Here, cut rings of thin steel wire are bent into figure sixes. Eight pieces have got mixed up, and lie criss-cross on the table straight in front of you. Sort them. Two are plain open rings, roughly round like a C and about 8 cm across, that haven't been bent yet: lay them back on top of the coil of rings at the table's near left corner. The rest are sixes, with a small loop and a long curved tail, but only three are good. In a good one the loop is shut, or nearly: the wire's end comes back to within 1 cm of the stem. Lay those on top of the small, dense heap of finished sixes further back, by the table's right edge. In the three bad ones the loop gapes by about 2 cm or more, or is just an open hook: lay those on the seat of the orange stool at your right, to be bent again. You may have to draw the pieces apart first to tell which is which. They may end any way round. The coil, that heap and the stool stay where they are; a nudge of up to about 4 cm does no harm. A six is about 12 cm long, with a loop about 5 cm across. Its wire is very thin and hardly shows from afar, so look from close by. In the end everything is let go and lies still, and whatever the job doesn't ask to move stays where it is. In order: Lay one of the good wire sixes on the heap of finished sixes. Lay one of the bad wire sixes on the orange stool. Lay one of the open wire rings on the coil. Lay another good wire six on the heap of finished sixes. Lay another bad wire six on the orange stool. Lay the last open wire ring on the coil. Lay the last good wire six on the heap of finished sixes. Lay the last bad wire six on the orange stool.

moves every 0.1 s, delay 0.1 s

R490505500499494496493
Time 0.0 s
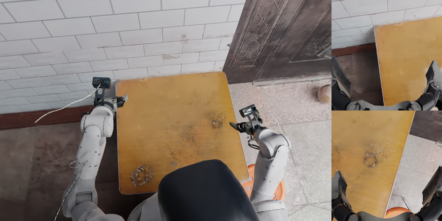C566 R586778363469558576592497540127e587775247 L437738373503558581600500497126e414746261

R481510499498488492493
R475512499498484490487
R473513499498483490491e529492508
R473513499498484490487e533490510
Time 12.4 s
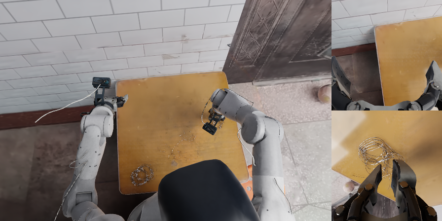C566 R560816373501600500421500561015e578700317 L437738373503558581600500497126e414746261

R476495486500518501500
R474499483499519501500
R473500483499519500500
R473500483499518500500
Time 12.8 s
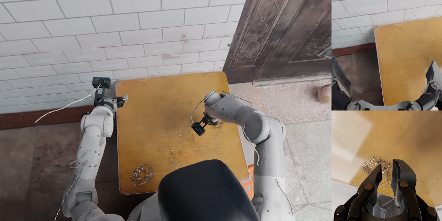C566 R551814368501600500442500581015e579697316 L437738373503558581600500497126e414746261

R473501482500518501500
R474501483500518501500e486495499
R473500483499518500500e485496499
R475500485500519499500
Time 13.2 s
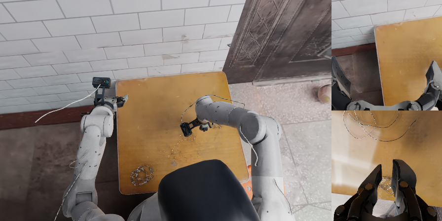C566 R539815361500600500467500595015e574696316 L437738373503558581600500497126e414746261

R474501483500519500500
R473502481500518500500
R473502482500518500500
R473501482499518501500
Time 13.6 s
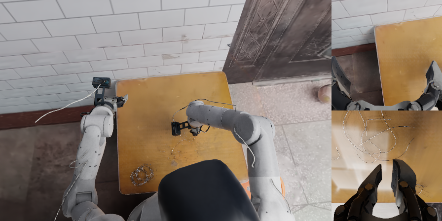C566 R529815355501600501496499600015e570696316 L437738373503558581600500497126e414746261

R473501482499519501500e496509500
R473501482499519500500e496510500
R472502480499519501500
R472502482500519501500
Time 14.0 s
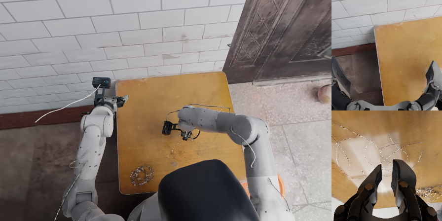C566 R519816349501600500525499597015e567699316 L437738373503558581600500497126e414746261

R473501482499519501500
R473501482499518501500
R476501485500516500500
R484501489500510500500
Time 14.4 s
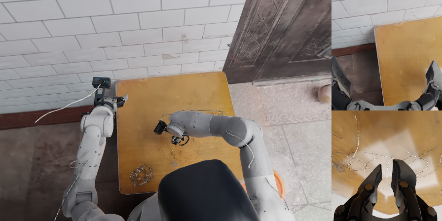C566 R509816343500600501551499586015e562702316 L437738373503558581600500497126e414746261

R487500492499508501500e499509500
R488500493499509501500e499509500
R487501492499508501500
R490500493500506500500
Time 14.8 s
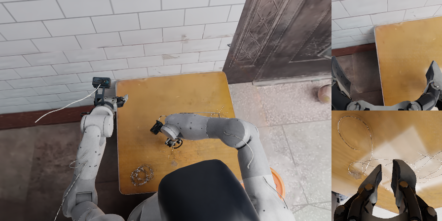C566 R504817340500600500562500579015e561705316 L437738373503558581600500497126e414746261

R491500494500505500500
R492500495500505501500
R494500496500504501500
R494500496499503500500
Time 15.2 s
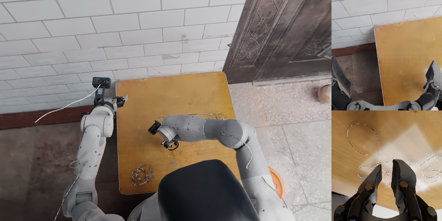C566 R501817338500600501568499574015e559706315 L437738373503558581600500497126e414746261

R493500495499504500500
R494500496500504501500
R496500498
R498500498
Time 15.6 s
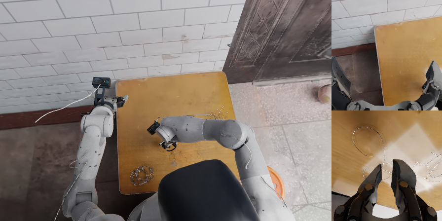C566 R499817337500600501571499571015e558707315 L437738373503558581600500497126e414746261

hold
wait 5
R500509499
R499518498500501500500
R500520497
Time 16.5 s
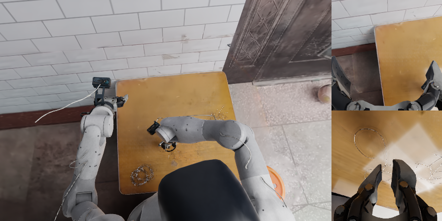C566 R498819337499600500572500570015e558708315 L437738373503558581600500497126e414746261

R501518499
R501512500
R501507500
R500504500500500500494
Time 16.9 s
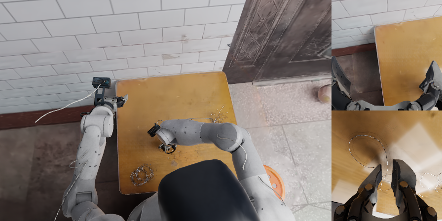C566 R498825336500600500572500569015e556713314 L437738373503558581600500497126e414746261

R500503501500500500494
R500502500500499500488
R501502499500499499492
R501502499
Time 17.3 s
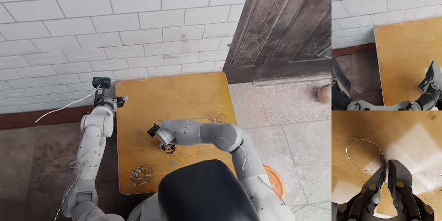C566 R498825336499600500572500569002e556713314 L437738373503558581600500497126e414746261

hold
hold
R501490500
R501478500
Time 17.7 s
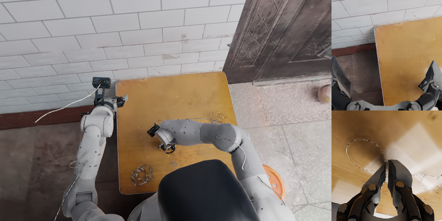C566 R498825336500600500572500569002e555713314 L437738373503558581600500497126e414746261

R500471502
R499471502e512485504
R499483501e509494503
R498494500
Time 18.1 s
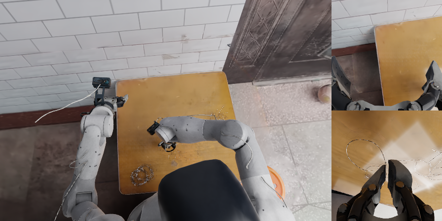C566 R498816336501600500572499570002e559708315 L437738373503558581600500497126e414746261

hold
hold
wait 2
R512499497
R525499494
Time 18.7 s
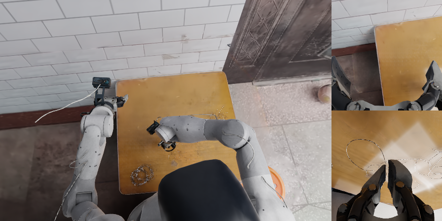C566 R499815336500600500572500570002e561707315 L437738373503558581600500497126e414746261

R534499493
R536500492500501500499
R536500492
R536500492500501499499
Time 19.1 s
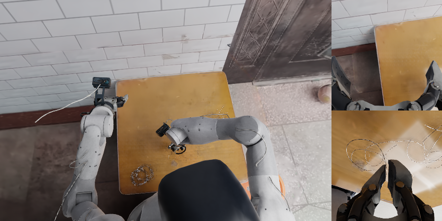C566 R511815333500600500573500569002e572704317 L437738373503558581600500497126e414746261

R536500492e535499499
R536500491e537501498
R534500489
R534500490500501500499
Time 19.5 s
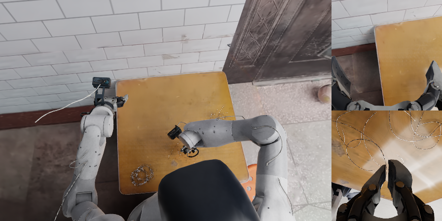C566 R526815329500600500573499568002e586703316 L437738373503558581600500497126e414746261

R536500492
R537500491
R536500491500501499499
R536500491e533499488
